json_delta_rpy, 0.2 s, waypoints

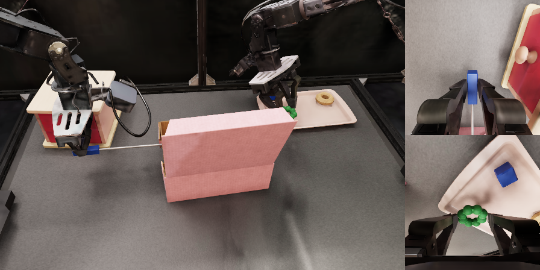R 275 -190 39, -31 -30 -90, 70 -71 0, 45. L 154 252 70, 0 0 -100, 100 8 0, 14. Camera -314 55 530, 73 -6 -69, -8 -100 0

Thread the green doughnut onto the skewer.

{"right": {"position": {"x": -18.7, "y": 14.6, "z": 29.6}, "rotation": {"roll": 9.3, "pitch": -4.9, "yaw": 4.5}, "grip": 0.00}, "left": {"grip": 0.00}}
